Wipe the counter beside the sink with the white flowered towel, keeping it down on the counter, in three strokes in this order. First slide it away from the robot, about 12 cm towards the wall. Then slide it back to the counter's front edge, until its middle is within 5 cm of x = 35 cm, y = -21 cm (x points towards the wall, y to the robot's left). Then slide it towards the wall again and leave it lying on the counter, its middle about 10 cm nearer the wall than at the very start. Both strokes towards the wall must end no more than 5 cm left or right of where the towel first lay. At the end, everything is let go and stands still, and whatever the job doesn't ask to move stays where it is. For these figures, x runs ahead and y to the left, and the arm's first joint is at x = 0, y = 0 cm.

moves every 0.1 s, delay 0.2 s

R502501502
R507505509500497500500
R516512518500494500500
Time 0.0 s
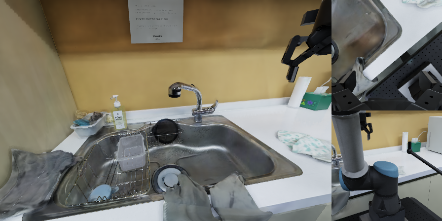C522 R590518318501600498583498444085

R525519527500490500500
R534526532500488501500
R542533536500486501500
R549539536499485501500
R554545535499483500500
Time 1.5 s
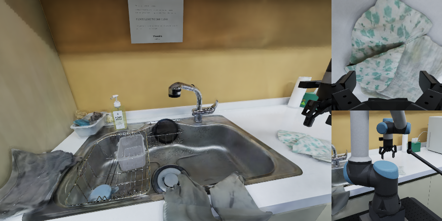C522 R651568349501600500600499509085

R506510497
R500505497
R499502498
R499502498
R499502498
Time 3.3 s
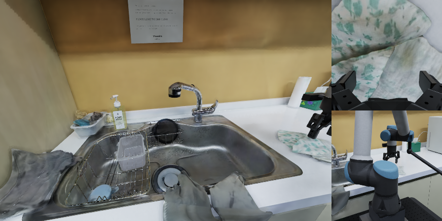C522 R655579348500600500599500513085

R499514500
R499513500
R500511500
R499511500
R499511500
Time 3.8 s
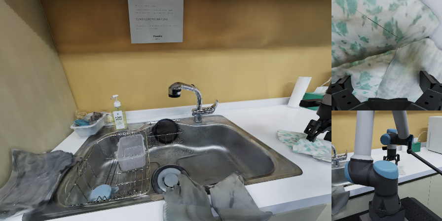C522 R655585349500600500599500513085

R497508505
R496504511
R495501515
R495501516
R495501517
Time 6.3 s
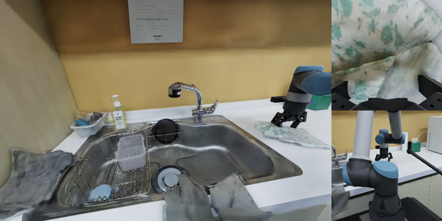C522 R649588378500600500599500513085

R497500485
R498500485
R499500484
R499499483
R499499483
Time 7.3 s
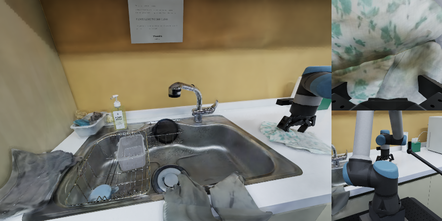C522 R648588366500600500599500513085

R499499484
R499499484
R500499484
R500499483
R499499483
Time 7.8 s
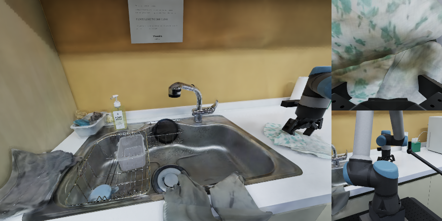C522 R647588359500600500599500513085

R499499489
R499499490
R500500488
R499499484
R499499484
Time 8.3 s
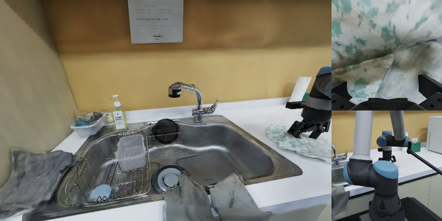C522 R647588353500600500599500513085

R499499483
R500500483
R500499483
R499499484
R499499484
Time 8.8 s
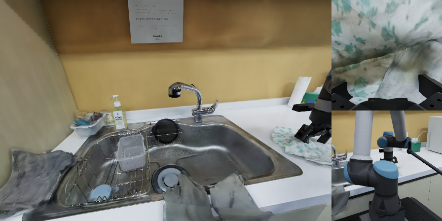C522 R647588345500600500599500513085

R499500484
R499499483
R499499483
R499499483
R499500484
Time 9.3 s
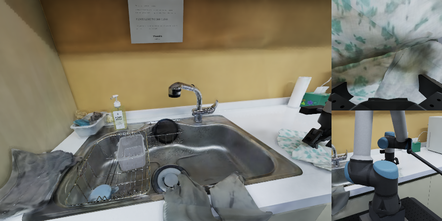C522 R647588338500600500599500513085

R499500485
R499499488
R499499489
R500499500
R501500509
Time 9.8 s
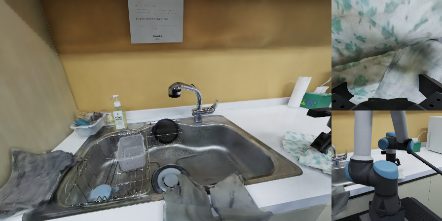C522 R646588332500600500599500513085

R502500516
R501500516
R501500517
R501500517
R501500517
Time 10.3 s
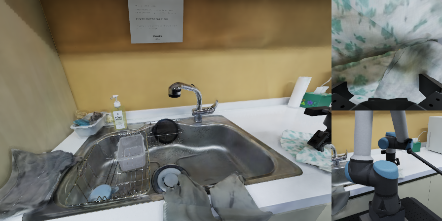C522 R647588337500600500599500513085

R501500517
R501500517
R501500517
R500500517
R500500517
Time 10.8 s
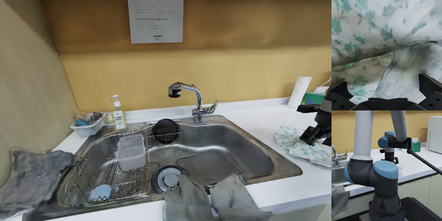C522 R648588344500600500599500513085

R500500517
R501500518
R501500518
R501500517
R499500511
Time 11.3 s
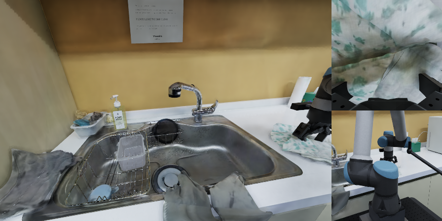C522 R649588352500600500599500513085

R499500511
R500500513
R501500518
R500500518
R500500517
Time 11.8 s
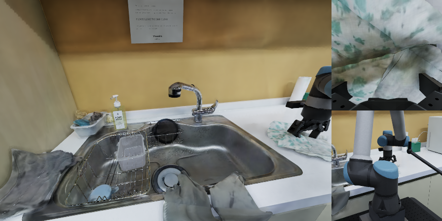C522 R650588358500600500599500513085

R500500517
R500500517
R500500518
R500500511
R500500512
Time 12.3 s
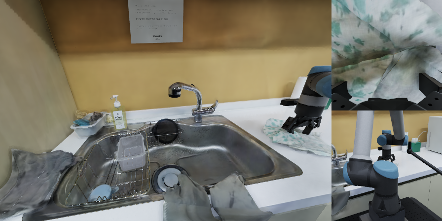C522 R650588365500600500599500513085

R500500513
R500501517
R500501515
R499500513
R499500511
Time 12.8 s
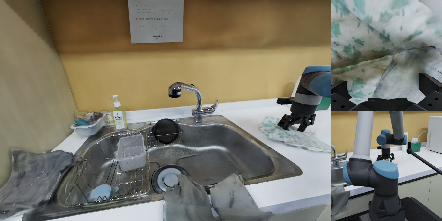C522 R651588371500600500599500513085

R498494507
R498489504
R498489501
R499488502
R499486502
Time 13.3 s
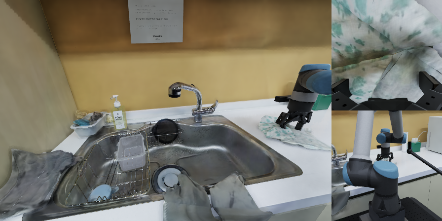C522 R651586373500600500599500513085

R499482502
R499482502
R499481502
R499480502
R499480502
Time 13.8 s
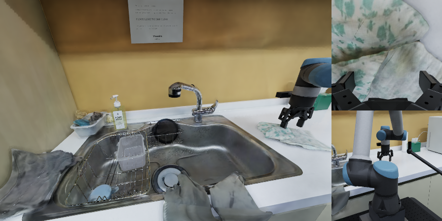C522 R651580373499600500599501513085

R499480502
R499481502
R499480502
R499480503
R499486503
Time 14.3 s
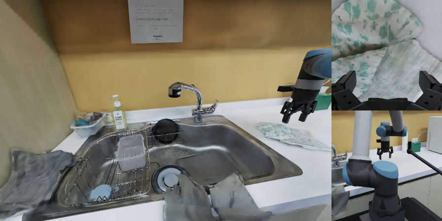C522 R651572373499600499599501513085

R499492502
R499497502
R499497502
R499497502
R499497501
R500498501
hold
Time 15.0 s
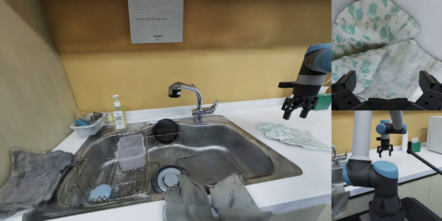C522 R651569374500600500599500513085

hold
hold
hold
hold
hold
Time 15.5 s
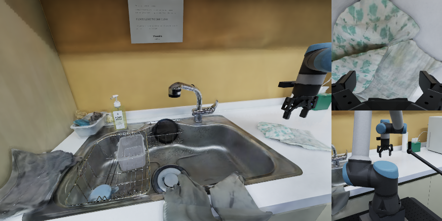C522 R651569374500600500599500513085

hold
hold
hold
hold
hold
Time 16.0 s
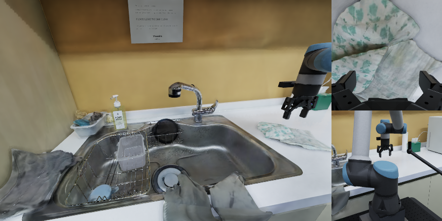C522 R651569374500600500599500513085

hold
hold
hold
hold
hold
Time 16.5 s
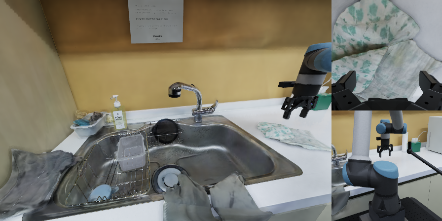C522 R651569374500600500599500513085

done
